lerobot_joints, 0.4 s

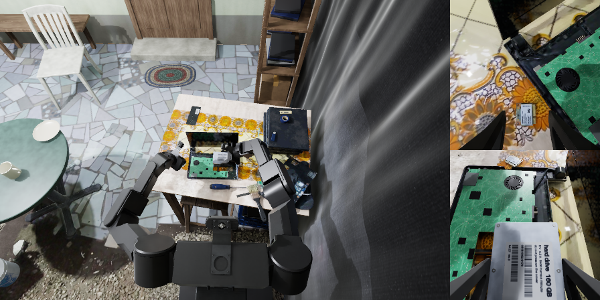R joints -58 3 40 -30 0 70 4, 565 26 45, 4 76 -65, 100 -1 6, 70. L joints 36 -37 -38 77 49 -16 -56, 541 242 53, 47 -34 -81, -58 -81 0, 44. Camera -105 -28 1265, 51 3 -86, 4 -100 -2
{"right_j1.pos": -58.1, "right_j2.pos": 3.4, "right_j3.pos": 39.9, "right_j4.pos": -29.6, "right_j5.pos": 0.2, "right_j6.pos": 70.1, "right_j7.pos": 4.3, "right_grip.pos": 70, "left_j1.pos": 36.2, "left_j2.pos": -37.5, "left_j3.pos": -37.8, "left_j4.pos": 77.0, "left_j5.pos": 48.8, "left_j6.pos": -16.2, "left_j7.pos": -55.5, "left_grip.pos": 44}

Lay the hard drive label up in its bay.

{"right_j1.pos": -59.1, "right_j2.pos": 2.4, "right_j3.pos": 43.1, "right_j4.pos": -25.9, "right_j5.pos": 3.8, "right_j6.pos": 68.6, "right_j7.pos": -1.5, "right_grip.pos": 28, "left_j1.pos": 36.2, "left_j2.pos": -37.5, "left_j3.pos": -37.8, "left_j4.pos": 77.0, "left_j5.pos": 48.8, "left_j6.pos": -16.2, "left_j7.pos": -55.5, "left_grip.pos": 44}
